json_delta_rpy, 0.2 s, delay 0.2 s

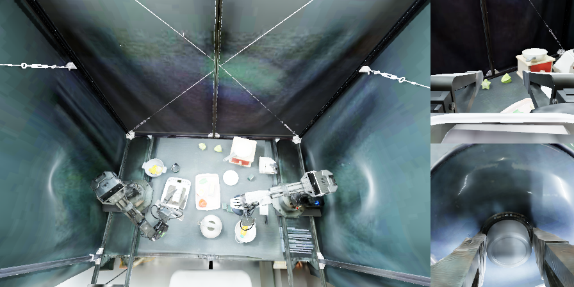R -45 -170 105, -1 0 -100, -3 100 0, 25. L -22 161 244, 88 -48 0, -48 -87 -9, 50. Camera -218 7 1238, 44 -1 -90, 2 -100 2

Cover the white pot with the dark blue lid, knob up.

{"right": {"position": {"x": -18.4, "y": -4.4, "z": 7.9}, "rotation": {"roll": 0.1, "pitch": 0.1, "yaw": 4.3}, "grip": 0.29}, "left": {"grip": 0.77}}
